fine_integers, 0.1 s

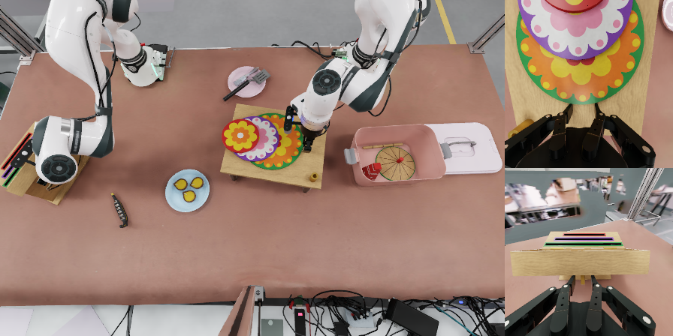R 555 -690 225, -28 -68 -68, -92 38 0, 36. L 457 217 176, 1 2 -100, -98 19 0, 51. Camera 869 35 1046, -34 -2 -94, 0 100 -2
55529,-69003,22458,13345,-19926,5789,3647,45723,21693,17587,-19812,24137,205,5057

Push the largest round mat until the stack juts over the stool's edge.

55527,-69005,22453,13341,-19923,5784,3626,46287,17656,17632,-19919,24019,294,4978
